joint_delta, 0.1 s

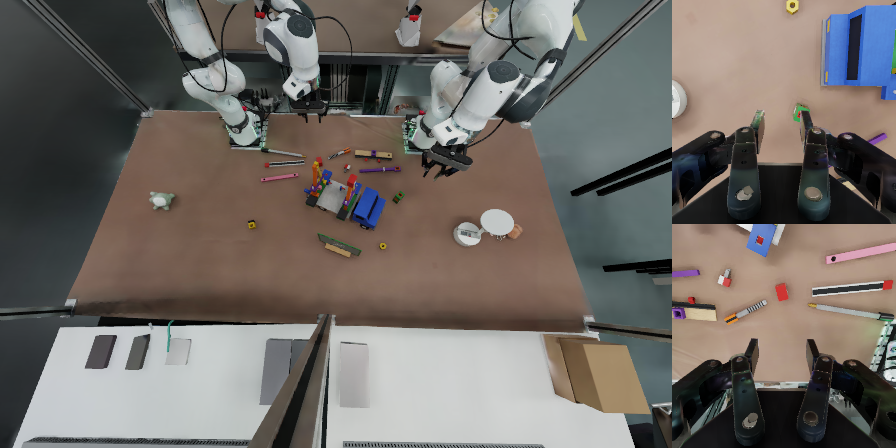R joints 14 -22 48 -126 19 109 53, 168 -86 331, -7 0 -100, 1 -100 0, 50. L joints -64 -32 39 -134 22 119 -12, 452 368 365, 19 -8 -98, -42 -91 0, 32. Camera 877 25 1053, -31 0 -95, -2 100 0

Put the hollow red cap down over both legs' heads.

R510503512445513572469499
